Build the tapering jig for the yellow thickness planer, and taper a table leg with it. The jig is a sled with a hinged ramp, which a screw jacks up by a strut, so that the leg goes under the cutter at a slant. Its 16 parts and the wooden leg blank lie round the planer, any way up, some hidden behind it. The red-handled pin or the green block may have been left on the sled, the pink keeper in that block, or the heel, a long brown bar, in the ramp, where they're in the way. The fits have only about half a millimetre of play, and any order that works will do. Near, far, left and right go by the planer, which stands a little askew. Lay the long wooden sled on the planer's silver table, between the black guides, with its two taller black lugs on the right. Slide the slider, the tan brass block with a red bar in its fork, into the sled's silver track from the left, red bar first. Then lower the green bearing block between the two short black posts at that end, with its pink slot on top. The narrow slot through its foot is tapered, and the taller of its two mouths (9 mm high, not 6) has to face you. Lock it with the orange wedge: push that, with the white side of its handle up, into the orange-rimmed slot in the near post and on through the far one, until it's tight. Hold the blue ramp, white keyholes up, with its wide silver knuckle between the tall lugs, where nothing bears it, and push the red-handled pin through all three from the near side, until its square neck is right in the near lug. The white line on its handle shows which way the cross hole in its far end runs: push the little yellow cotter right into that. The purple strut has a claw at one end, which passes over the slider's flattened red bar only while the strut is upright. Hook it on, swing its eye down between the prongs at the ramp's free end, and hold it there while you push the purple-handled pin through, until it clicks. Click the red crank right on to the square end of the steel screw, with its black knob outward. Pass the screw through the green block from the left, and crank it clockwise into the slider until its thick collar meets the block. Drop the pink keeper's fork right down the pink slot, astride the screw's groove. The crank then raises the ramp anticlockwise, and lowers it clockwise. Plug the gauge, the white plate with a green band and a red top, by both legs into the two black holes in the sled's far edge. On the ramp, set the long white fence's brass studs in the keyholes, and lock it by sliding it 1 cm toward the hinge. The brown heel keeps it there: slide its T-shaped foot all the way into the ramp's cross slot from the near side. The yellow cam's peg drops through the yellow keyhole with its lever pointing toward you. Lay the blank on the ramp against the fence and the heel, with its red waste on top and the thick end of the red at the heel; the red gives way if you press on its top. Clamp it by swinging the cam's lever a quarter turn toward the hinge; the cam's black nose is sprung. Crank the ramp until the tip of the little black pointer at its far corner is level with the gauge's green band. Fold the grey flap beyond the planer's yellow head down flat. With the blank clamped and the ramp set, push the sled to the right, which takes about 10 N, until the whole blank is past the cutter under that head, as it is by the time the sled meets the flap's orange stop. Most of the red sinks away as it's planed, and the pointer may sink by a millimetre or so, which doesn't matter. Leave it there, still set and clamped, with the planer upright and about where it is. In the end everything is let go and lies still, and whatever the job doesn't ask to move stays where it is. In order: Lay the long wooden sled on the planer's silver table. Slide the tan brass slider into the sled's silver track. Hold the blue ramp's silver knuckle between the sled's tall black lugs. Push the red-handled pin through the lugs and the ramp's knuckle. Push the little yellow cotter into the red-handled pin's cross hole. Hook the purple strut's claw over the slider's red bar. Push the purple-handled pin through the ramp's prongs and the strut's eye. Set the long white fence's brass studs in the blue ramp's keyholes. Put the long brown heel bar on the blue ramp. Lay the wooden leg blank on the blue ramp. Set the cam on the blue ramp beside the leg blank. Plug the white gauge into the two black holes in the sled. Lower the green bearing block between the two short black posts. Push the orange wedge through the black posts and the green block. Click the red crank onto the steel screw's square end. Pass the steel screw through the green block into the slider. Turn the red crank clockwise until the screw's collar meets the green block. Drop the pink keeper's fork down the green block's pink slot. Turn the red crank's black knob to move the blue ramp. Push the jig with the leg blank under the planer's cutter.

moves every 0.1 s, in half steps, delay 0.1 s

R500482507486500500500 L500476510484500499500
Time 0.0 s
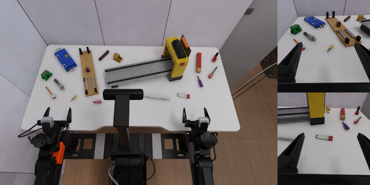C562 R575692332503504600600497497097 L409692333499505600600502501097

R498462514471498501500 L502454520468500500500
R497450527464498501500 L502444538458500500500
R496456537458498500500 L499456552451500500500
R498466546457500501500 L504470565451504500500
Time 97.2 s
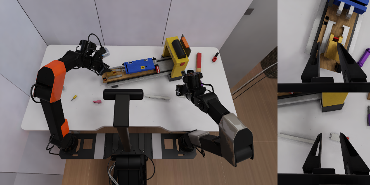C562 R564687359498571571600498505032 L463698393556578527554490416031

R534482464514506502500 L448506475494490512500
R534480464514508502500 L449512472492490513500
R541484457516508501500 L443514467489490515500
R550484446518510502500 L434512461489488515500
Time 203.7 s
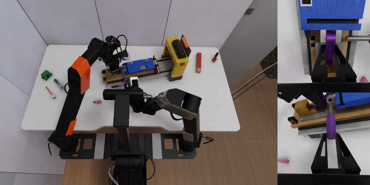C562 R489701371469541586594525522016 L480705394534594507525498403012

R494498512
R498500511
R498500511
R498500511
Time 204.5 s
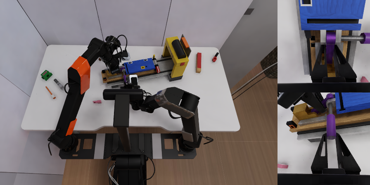C562 R488701374470541586594525521016 L480705394534594507525498403012

hold
R500496503
R500492503
R501492502
R501492502
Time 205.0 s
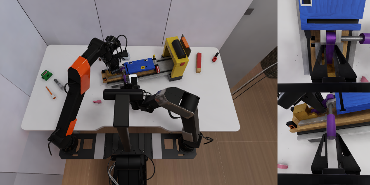C562 R488701375470542586595525521016 L480705394534594507525498403012

R500492503
R500492503
R501494502
R500494500
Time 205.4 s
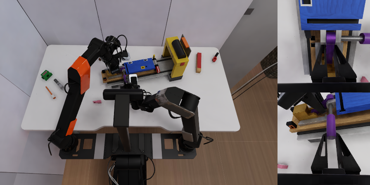C562 R488700375470542586595525521016 L480705394534594507525498403012

R500494500
R501494502
R500496500
R500496500
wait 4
R498498501
R500498503
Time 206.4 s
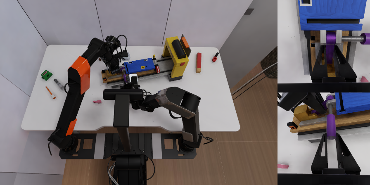C562 R488700375470542586595525521016 L480705394534594507525498403012

R499500506
R499500508
R497502509
R498502511
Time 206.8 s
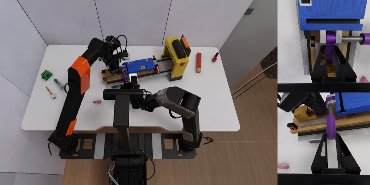C562 R488700376470542586594525521016 L480705394534594507525498403012

R498502511
R498502511
R497502509
R499502506
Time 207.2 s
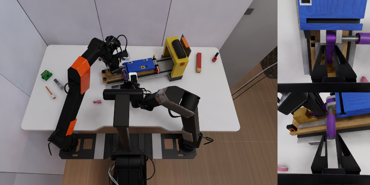C562 R487700377470542586594525521016 L480705394534594507525498403012

hold
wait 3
R495500511500500503490
R495500518499500506490
R494498519499500506490
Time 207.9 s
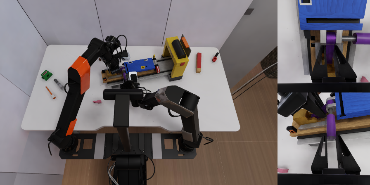C562 R487700379469542586594527521016 L480705394534594507525498403012

R496500515
R496500515
R495500513
R496502512
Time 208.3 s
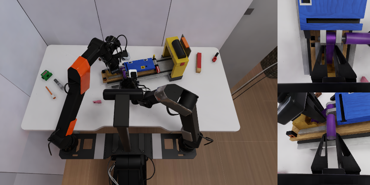C562 R486700382469542585594528521016 L480705394534594507525498403012

R496502512
R497500509
R499498506
R499498506
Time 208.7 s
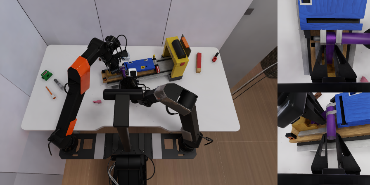C562 R486700383469542585594528521016 L480705394535594507525498403012

R498498504
R498498504
R499498506
R499498506
R498498504
R498498504
R498498504
R499498506
R499498506
R498498504
R498498504501500502516 L500500500500500500514
R498498504501500502516 L500500500500500500506
R500500503500500500512
R502510496
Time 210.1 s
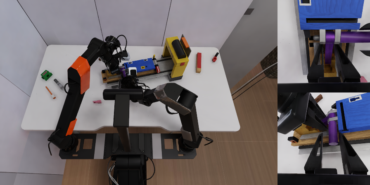C562 R486698384468540586593529521030 L480705393535593506525497403017

R501508494
R499506496
R500504497
hold
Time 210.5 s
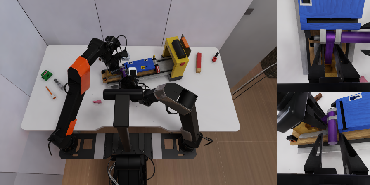C562 R486699384468541586594528521030 L480705393535593506525497403017

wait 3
R505494487 L489486498503500493500
R509488472 L479470498504500485500
R521480461 L475450493507496478500
R529472458501502502500 L473432489511492478500
R551472465499504498500 L496420483516488477520
